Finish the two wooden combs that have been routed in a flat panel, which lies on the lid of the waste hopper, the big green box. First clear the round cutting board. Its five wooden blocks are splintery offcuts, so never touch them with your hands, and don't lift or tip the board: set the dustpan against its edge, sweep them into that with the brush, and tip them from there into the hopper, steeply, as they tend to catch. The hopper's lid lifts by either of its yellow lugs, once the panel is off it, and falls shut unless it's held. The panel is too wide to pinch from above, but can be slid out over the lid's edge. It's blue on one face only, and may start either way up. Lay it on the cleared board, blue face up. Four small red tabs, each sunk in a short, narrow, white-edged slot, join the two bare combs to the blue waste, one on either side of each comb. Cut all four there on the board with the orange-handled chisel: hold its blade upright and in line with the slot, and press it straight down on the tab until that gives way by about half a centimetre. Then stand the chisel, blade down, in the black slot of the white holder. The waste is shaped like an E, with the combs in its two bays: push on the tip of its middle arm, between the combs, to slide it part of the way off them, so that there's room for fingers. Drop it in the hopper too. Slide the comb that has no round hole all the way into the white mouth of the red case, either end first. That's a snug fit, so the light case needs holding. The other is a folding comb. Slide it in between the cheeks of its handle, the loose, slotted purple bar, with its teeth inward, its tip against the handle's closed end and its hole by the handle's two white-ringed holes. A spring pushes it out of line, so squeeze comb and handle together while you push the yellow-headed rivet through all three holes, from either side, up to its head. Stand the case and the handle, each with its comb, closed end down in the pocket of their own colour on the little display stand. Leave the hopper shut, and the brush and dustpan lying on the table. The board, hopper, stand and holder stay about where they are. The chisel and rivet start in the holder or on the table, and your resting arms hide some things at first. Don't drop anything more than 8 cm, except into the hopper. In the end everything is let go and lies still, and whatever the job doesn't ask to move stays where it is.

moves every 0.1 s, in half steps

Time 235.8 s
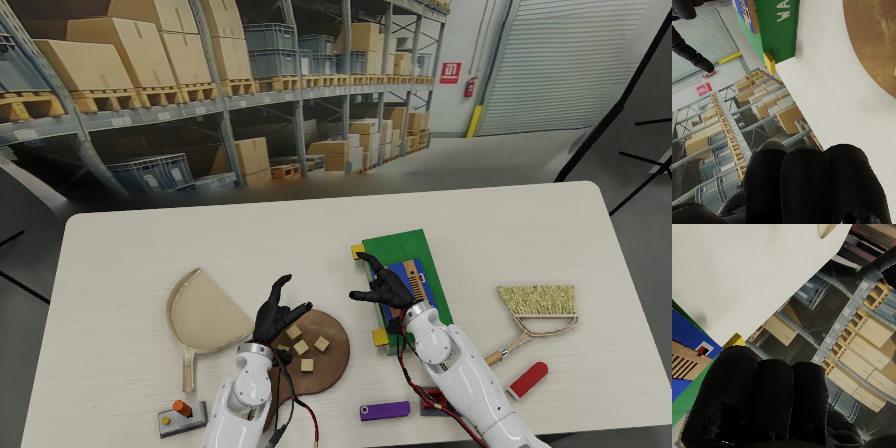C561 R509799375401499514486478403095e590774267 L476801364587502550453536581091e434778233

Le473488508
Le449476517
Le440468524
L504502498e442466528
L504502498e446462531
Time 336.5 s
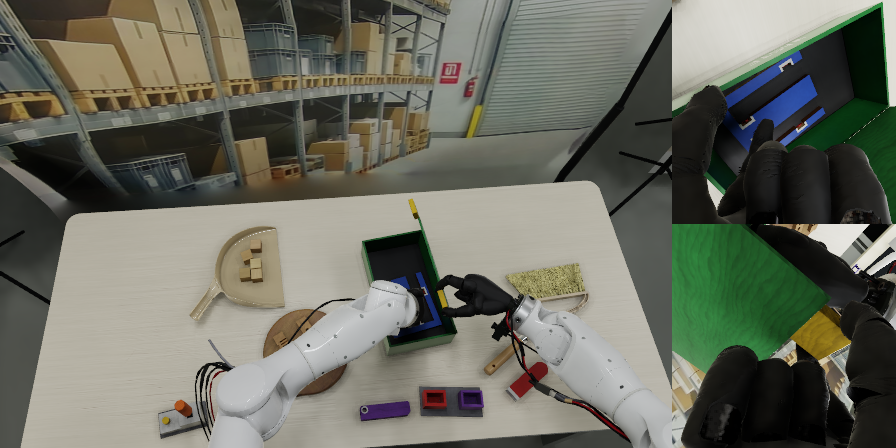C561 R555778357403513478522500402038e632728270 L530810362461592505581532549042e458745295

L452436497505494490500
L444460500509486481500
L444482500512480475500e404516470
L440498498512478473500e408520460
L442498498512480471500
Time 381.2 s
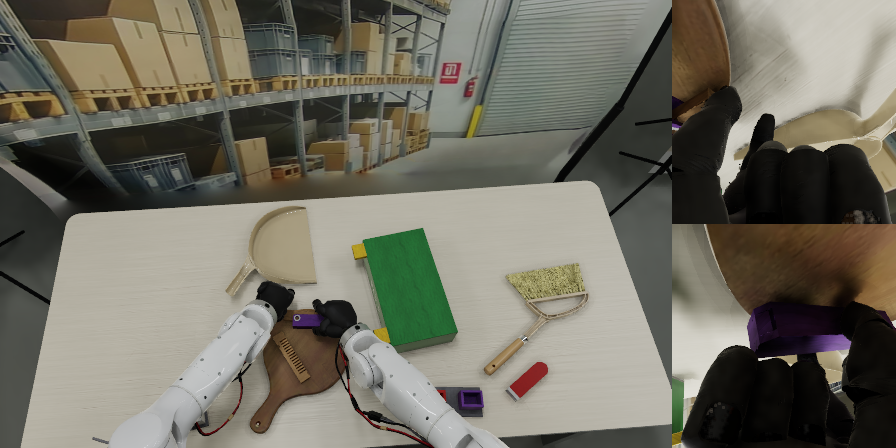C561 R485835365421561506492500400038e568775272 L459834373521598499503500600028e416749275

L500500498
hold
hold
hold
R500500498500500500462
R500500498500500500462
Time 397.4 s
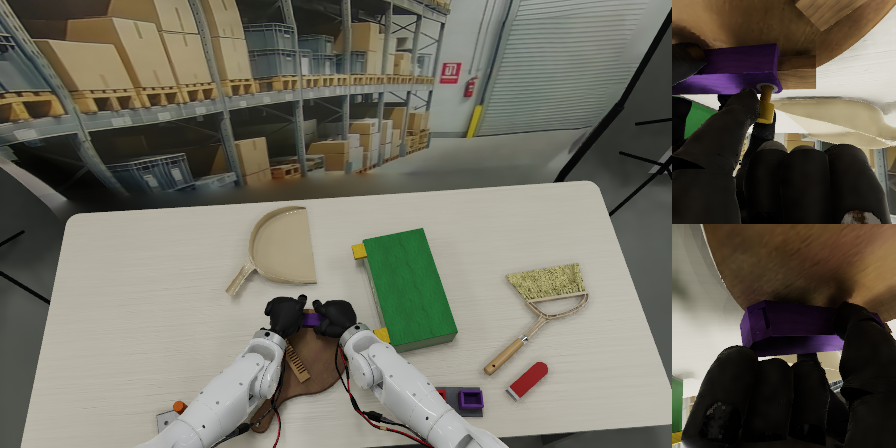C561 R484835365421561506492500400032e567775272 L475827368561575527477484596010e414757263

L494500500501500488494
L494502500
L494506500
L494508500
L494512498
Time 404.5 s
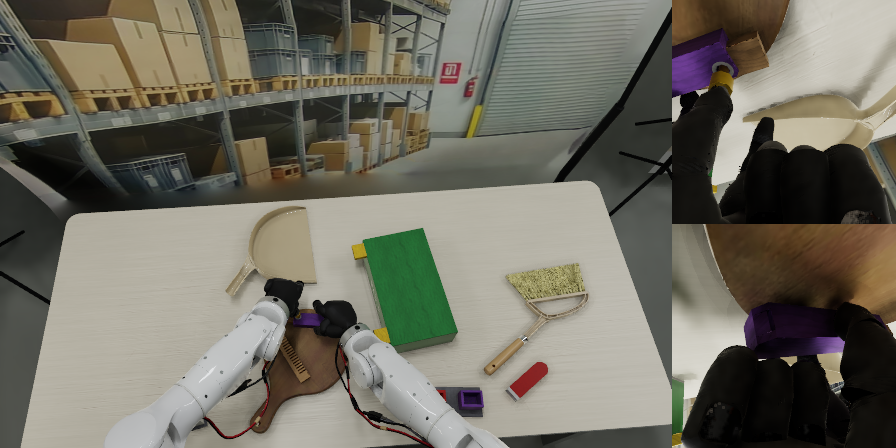C561 R485836365421562506492500400033e568775272 L468824372533594502484503599037e414747275

hold
hold
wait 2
L504498504
L505498510500502500500
L506502506
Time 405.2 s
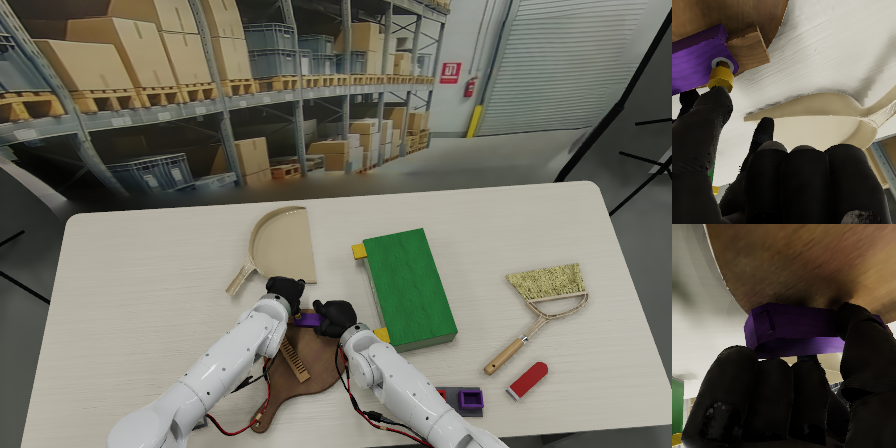C561 R485836365421562506492500400033e568775272 L469824373532595501485504599037e416747276

L500508502
L498512498
L498516496
L500518494
L500518494
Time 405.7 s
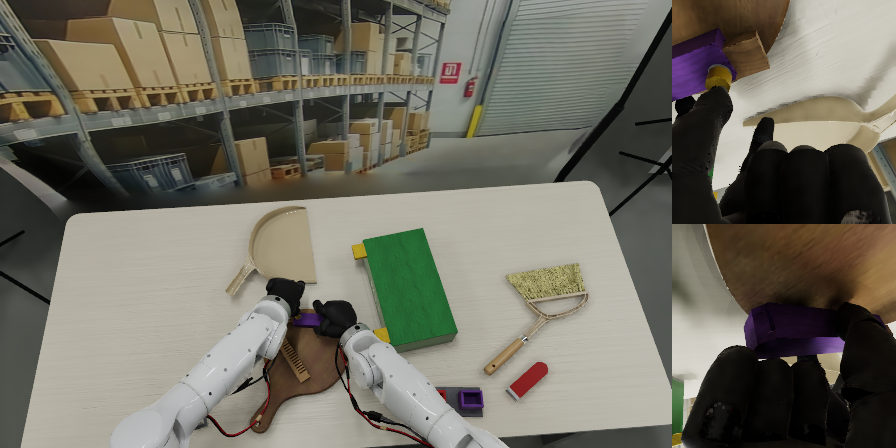C561 R485836365421562506492500400033e568775272 L469826373532595502485503599037e416748276

L500512496
L498512496498500500500
L499516492
L497518492
L497522488496500502500
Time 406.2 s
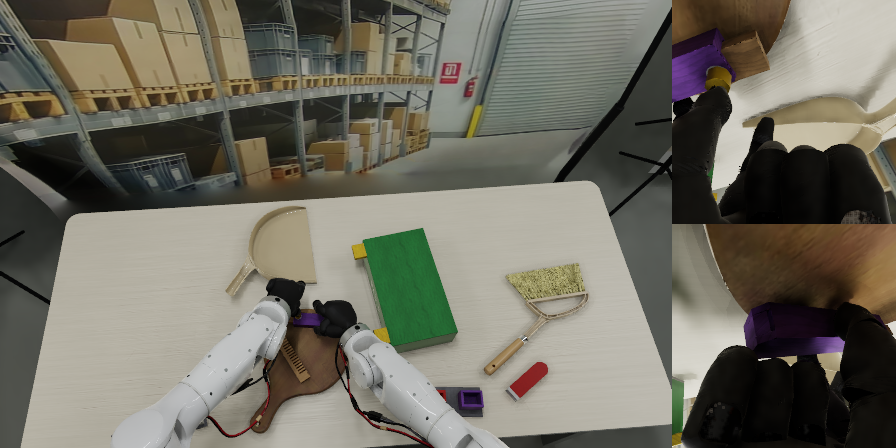C561 R485835365421561506492500400033e568775272 L469827374533595502485503599038e417748276

L497524486
L497524484494500502500
L497524484494500502500
L497524484
L497524484
L497524484
L497524484
L497524484
L497524482
L497524482494500502500
R500500498500500500517 L499512490498500500509
R500500498500500500517 L500498498500500500509
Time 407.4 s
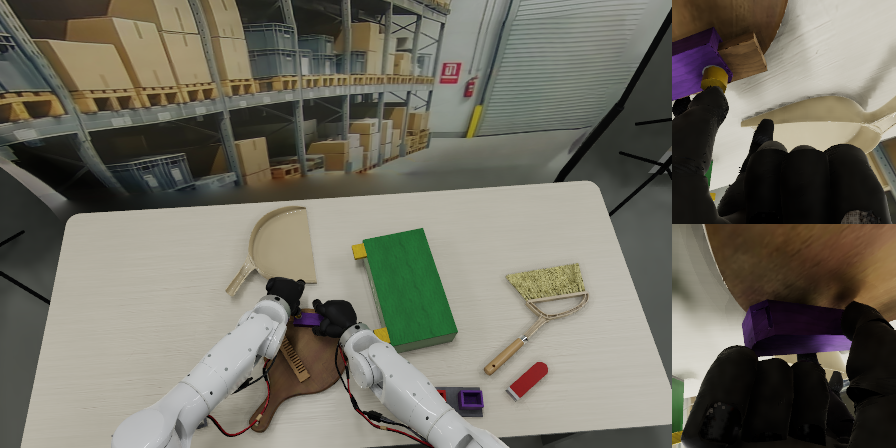C561 R484835365421561506492500400042e568775272 L468827374532595503485502599043e417748276

R502502498500500500507 L502492494
R504504500 L503486488
R512488501 L507492480503512490500
R520470499 L516504471505522482500
R532452494 L512514467503522480500
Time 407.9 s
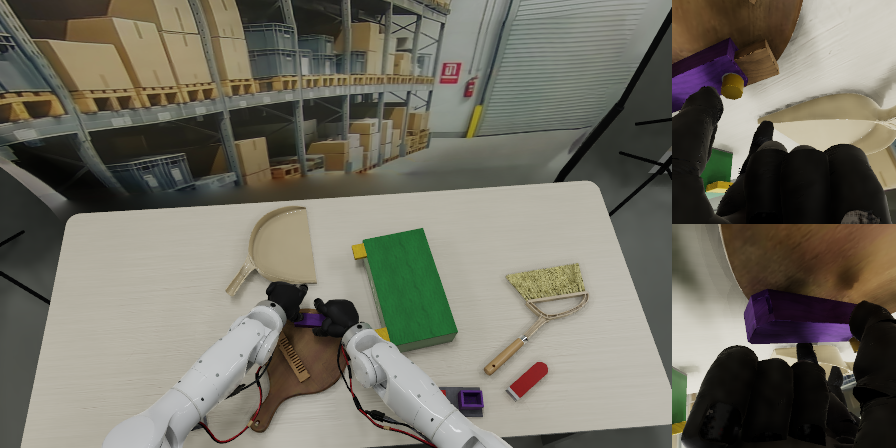C561 R486831364421561506493500400045e571776271 L471826370540592500496501600046e413748273

R541444489500502498500 L514512467503522480500
R535452490 L505508478503516486500
R531454486502504498500 L501516488502508494500
R536452478500504496500 L503520492502504496500
R525468484 L503516492
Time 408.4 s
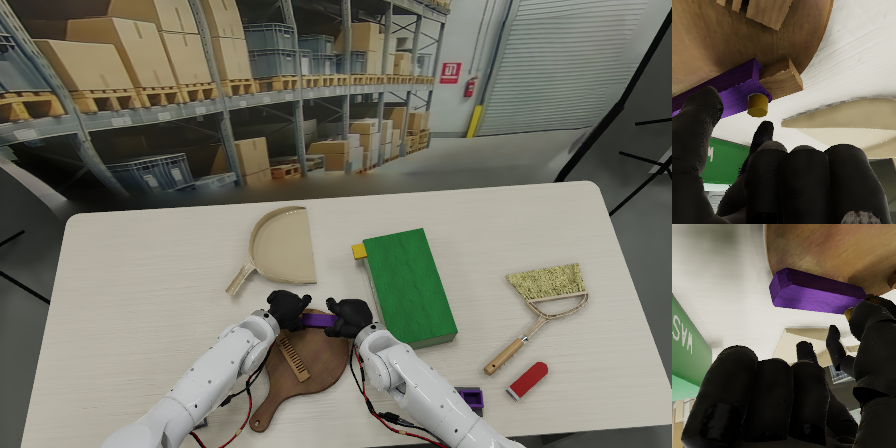C561 R494820360423563507491499400045e582776267 L473829366548588498507498600046e412749271

R527474488502500496500 L502518496
R533476486 L502518500
R531472488502502496500 L502522496
R520484493 L500514498
R518490493500498496500 L502510498
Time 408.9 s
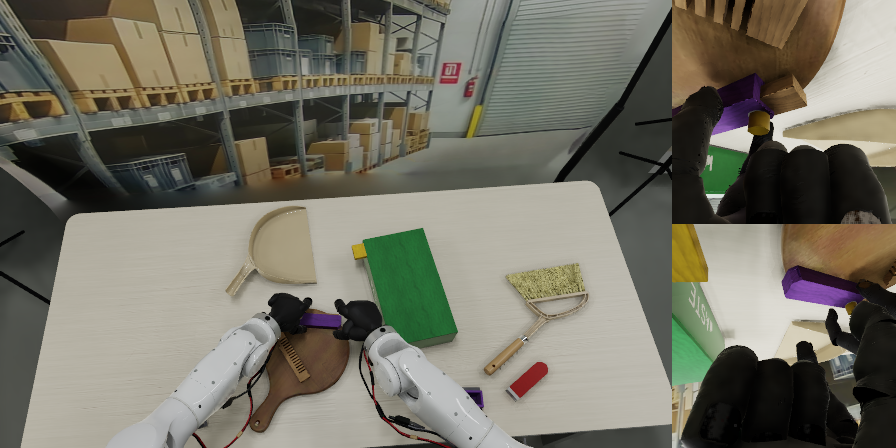C561 R500815357425566507491500400045e589776264 L473833366548588498507498600046e414751271

R522494493 L502510498
R522492497502500496500 L502510498
R518494495 L502510498
R516494497502498496500 L502508498
R518494497 L500508498
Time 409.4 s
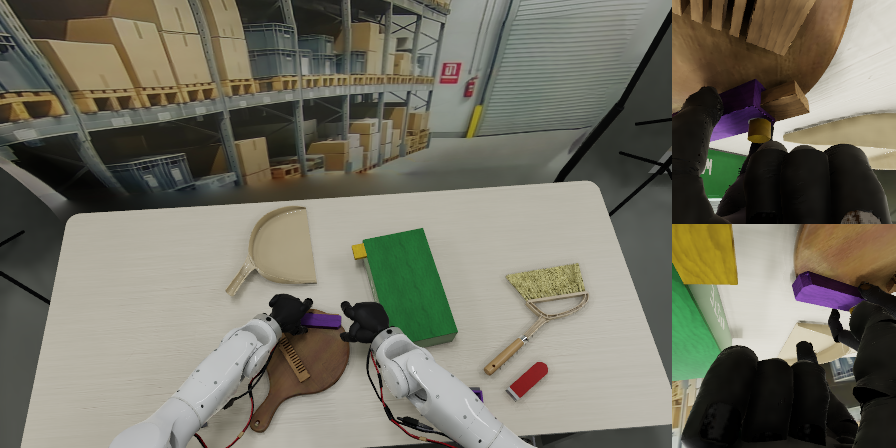C561 R504813355427568507492501400045e593775264 L473835366548588498507498600046e415752271

R516494497 L500508498
R514494497500500498500 L502508498
R510496499 L502506498
R506498502
R504500502
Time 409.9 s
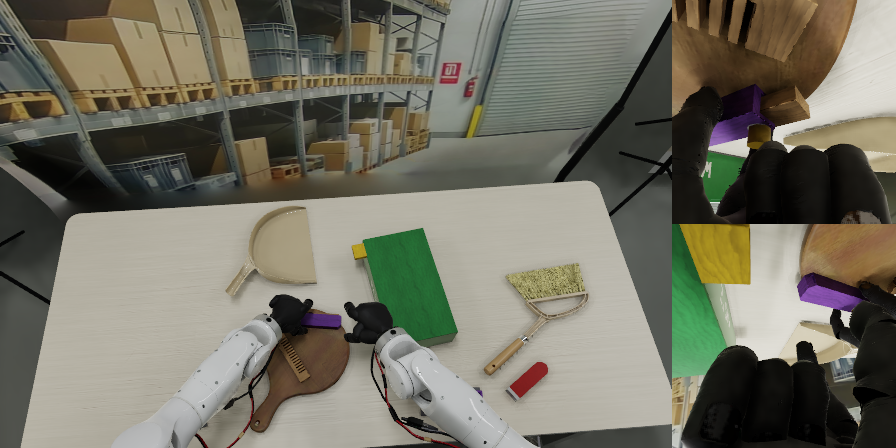C561 R506812355427568506493502400045e595774263 L474836366548588498507499600046e415752271

hold
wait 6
R528498496502498502500 L500500500500500500460
R557496492502496504500 L500500500500500500460
R573498491502496504500 L498502498498500500472
R571498489502494504500 L498502498498500500472
